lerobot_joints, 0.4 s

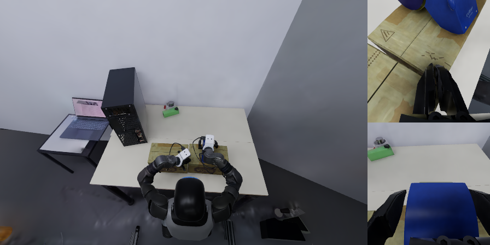R joints -68 -43 28 -10 104 42 -78, 407 -109 228, 89 -6 -44, -7 -100 0, 83. L joints -63 46 -23 -21 -81 77 5, 296 5 168, 38 -67 -64, -87 -50 0, 3. Camera -127 14 1055, 64 4 -77, 5 -100 -1
{"right_j1.pos": -67.5, "right_j2.pos": -42.7, "right_j3.pos": 28.3, "right_j4.pos": -9.9, "right_j5.pos": 104.4, "right_j6.pos": 42.3, "right_j7.pos": -78.3, "right_grip.pos": 99, "left_j1.pos": -62.9, "left_j2.pos": 45.7, "left_j3.pos": -23.2, "left_j4.pos": -20.7, "left_j5.pos": -81.2, "left_j6.pos": 77.4, "left_j7.pos": 5.2, "left_grip.pos": 4}

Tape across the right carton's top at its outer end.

{"right_j1.pos": -67.0, "right_j2.pos": -40.1, "right_j3.pos": 25.3, "right_j4.pos": -9.1, "right_j5.pos": 102.7, "right_j6.pos": 45.6, "right_j7.pos": -79.3, "right_grip.pos": 50, "left_j1.pos": -55.7, "left_j2.pos": 49.1, "left_j3.pos": -26.1, "left_j4.pos": -25.3, "left_j5.pos": -75.8, "left_j6.pos": 68.7, "left_j7.pos": 1.2, "left_grip.pos": 4}
